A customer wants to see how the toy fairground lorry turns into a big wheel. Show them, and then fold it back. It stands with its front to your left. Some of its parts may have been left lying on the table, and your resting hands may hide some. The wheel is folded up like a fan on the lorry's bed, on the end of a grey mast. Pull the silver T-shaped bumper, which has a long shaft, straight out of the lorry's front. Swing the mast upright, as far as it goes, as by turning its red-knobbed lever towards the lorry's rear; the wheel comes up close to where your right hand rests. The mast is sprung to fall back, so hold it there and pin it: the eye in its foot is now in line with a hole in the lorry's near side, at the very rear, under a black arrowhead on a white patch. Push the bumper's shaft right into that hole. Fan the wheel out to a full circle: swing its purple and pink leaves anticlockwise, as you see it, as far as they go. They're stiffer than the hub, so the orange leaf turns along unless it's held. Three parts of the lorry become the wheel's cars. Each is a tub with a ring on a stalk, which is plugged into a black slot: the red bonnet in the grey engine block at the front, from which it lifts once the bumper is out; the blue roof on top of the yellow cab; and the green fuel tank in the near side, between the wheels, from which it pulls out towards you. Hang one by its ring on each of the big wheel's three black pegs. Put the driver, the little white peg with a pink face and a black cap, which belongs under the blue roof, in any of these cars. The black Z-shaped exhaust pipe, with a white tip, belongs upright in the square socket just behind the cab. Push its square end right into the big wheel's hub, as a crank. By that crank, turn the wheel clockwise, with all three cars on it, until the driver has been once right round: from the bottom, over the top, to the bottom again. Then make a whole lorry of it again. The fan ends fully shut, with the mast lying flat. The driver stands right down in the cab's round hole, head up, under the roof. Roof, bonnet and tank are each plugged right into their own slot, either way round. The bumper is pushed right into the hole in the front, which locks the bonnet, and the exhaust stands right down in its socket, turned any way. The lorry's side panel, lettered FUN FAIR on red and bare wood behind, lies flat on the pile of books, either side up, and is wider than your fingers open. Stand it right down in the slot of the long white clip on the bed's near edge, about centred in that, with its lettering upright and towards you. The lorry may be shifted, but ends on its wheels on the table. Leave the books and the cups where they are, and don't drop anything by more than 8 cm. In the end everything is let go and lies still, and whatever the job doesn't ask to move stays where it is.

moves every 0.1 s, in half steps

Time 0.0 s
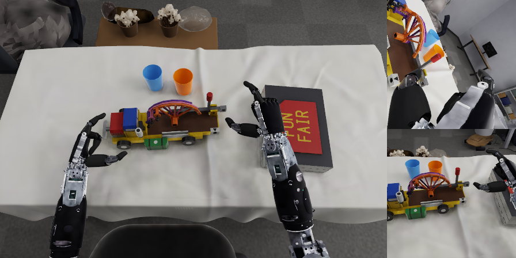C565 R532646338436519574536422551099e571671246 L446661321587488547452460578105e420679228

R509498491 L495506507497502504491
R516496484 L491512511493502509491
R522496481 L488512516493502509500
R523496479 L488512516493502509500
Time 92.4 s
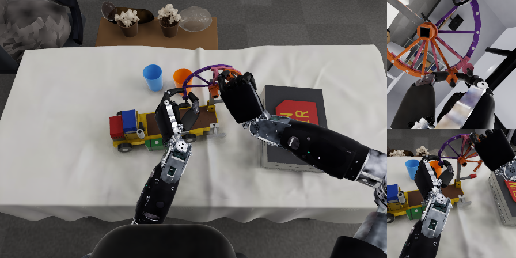C565 R524627347480499598438423487009e592614272 L497640343539491592413466534013e463674250

R533528508490504532495
R527526508491504523495
R525528507491504521495
R527530508490504530495
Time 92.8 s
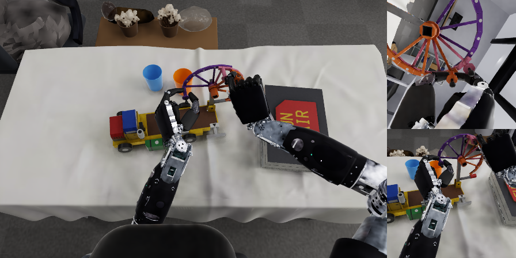C565 R528630348481499598455411490009e594623270 L497640343539491592413466534013e463674250

R523528507491504521495e502554484
R521530507491504521495e500558482
R525538507490504532495
R519534506491504523495
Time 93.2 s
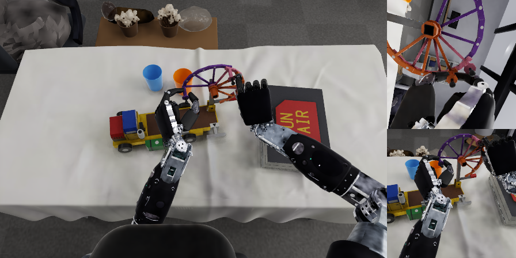C565 R531633348481498598472404493009e594633267 L497640343539491592413466534013e463674250

R517534506491504523495
R517538506490502530495
R513532504491502521495
R510534503491502523495e485550482
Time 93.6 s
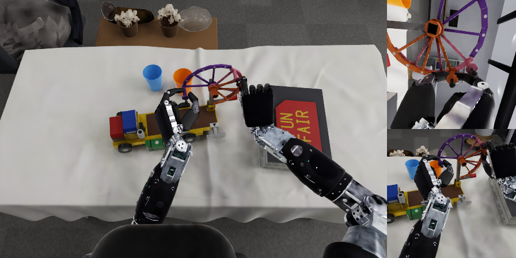C565 R533637349482499598490401497009e592640265 L497640343539491592412466534013e463674250

R510540503490502532495e479564477
R508536503491502523495
R506534501491500523495
R504536501490500532495
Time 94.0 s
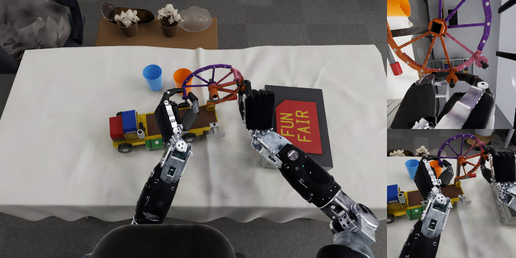C565 R535643349482499598510401501009e588650261 L496640343539491592412466534013e463674250

R502530502493502523495
R500532500493502523495e469548480
R500536500492500531495e458558475
R500530500491500525495
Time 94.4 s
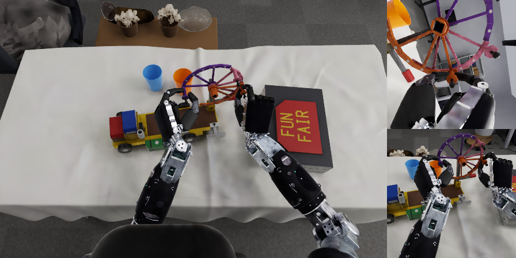C565 R535647349482499598529404505009e582658258 L496640343539491592412466534013e463674250

R496530499491502523495
R494532499492502531495
R494528499493500523495e459538479
R492528499493500523495e453540478
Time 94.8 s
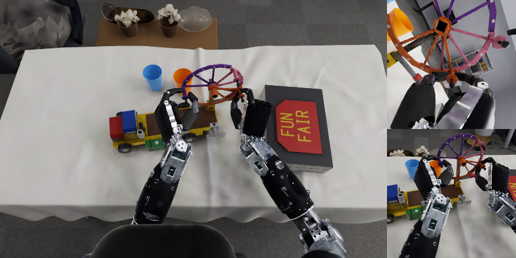C565 R534651349482500598545411508009e576664255 L496640343539491592412466534013e463674250

R490532497492500533495
R490526497493500525495
R488524498493500523495
R486528498492500531495e443530479
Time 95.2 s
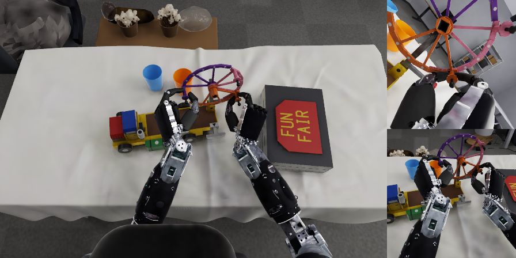C565 R532656349482500598562422511009e568669252 L496640343539491592412466534013e463674250

R488524498493500523495e443528479
R486522498493500523495
R483522496494500527495
R483522496493500525495
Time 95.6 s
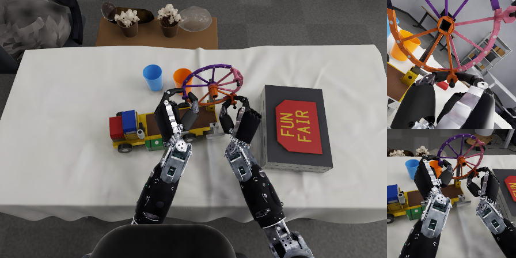C565 R529659348482500598575436513009e559673249 L496640343539491592412466534013e463674250

R483520496493500523495e449514485
R484518498495500523495e445512483
R483516496495500523495
R486514498494500519495
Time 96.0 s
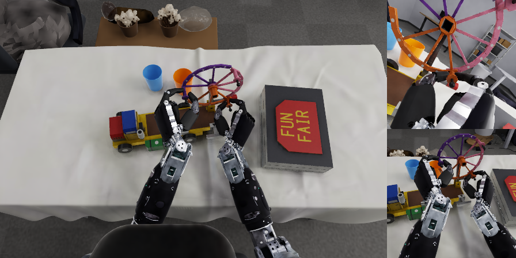C565 R527662348482500598584448515009e550675247 L496640343539491592412466534013e463674250

R486512498494500517495
R486510498496500515495e460504489
R488510498496500513495e456502488
R488510498496500515495
